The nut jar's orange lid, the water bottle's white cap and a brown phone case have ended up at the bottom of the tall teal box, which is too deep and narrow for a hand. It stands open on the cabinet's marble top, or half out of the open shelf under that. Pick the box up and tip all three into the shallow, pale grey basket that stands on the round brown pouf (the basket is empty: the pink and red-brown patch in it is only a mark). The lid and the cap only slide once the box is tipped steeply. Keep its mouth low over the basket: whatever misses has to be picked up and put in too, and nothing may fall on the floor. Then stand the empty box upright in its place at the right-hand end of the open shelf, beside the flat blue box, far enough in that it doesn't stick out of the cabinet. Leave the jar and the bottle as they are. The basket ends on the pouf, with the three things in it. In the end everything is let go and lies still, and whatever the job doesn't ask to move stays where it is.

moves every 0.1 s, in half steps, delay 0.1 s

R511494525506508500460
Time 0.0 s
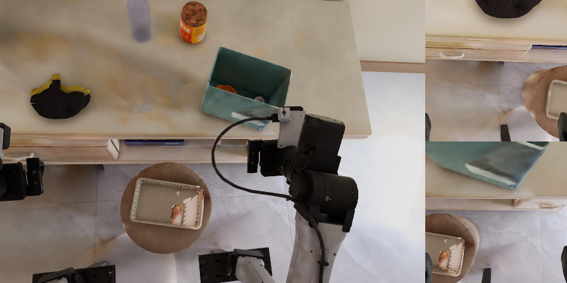C573 R553660296496586552599498511098 L424663282497590544600500508098

R520490547510516500460
R529488571516524501468
R537486580518530501486
R537482568518530501494
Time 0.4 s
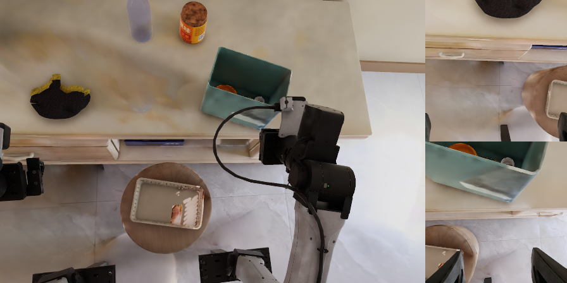C573 R555661304498583556600498507049 L424663282497590544600500508098

R539484566518532499500
R541482566520532499500
R539484562518530499500
R534490548514526499500
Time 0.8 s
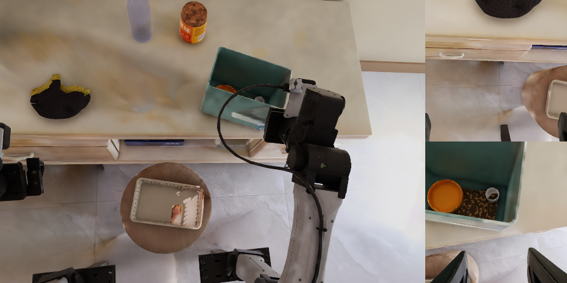C573 R559660315506578563600497494046 L424663282497590544600500508098

R530490539512524499500
R527490533512520499500
R523496529510518498500
R519498525506516498500
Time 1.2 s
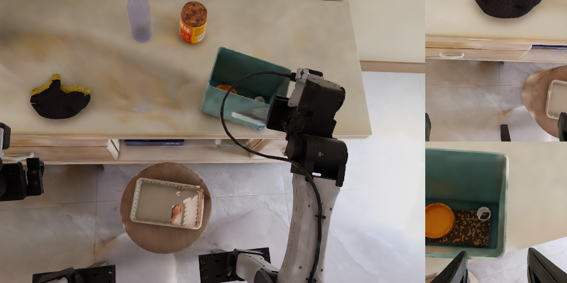C573 R563660322512574566599497485046 L424663282497590544600500508098

R517504521504514500500
R515504521504512500500
R515500521506512500500
R513500521506512498500
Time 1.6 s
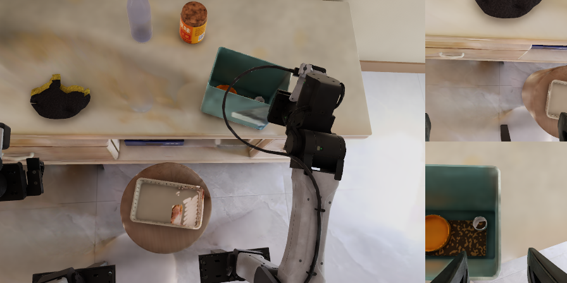C573 R565660325516572567598497480046 L424663282497590544600500508098

R511502517504510498500
R512504511502508500500
R508504506502506500500
R506504506
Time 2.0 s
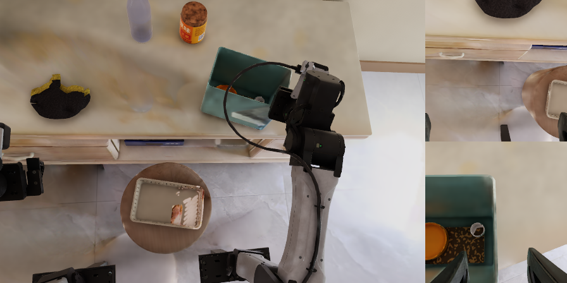C573 R566660326518571568597497478046 L424663282497590544600500508098

R506504504
R506500504
R504500502
hold
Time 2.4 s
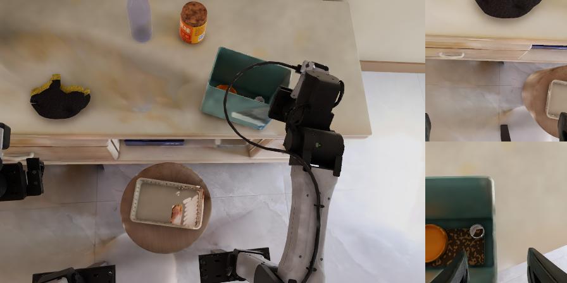C573 R566660327519571568597497476046 L424663282497590544600500508098

hold
hold
hold
hold
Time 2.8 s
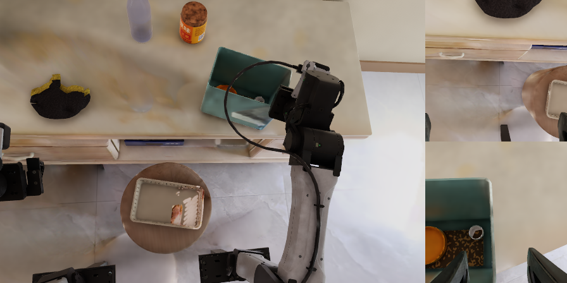C573 R567660327519570568597497475046 L424663282497590544600500508098

R503512516
R505522528502498502500
R503524524
R501528518
R501522516
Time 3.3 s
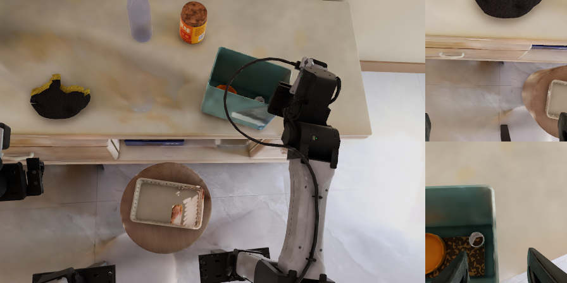C573 R567663331520570569597497475046 L424663282497590544600500508098

R501522516502496502500
R501522514
R502518510
R502516510
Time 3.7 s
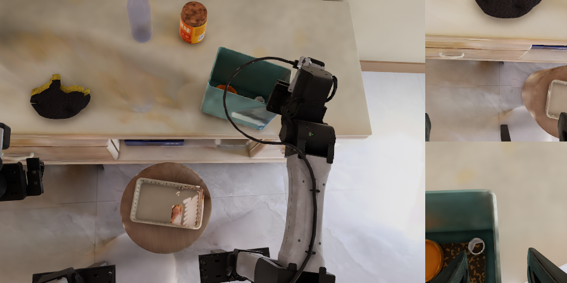C573 R568666333520569570597497475046 L424663282497590544600500508098

R502516510
R502518508
R502516508
R500510504
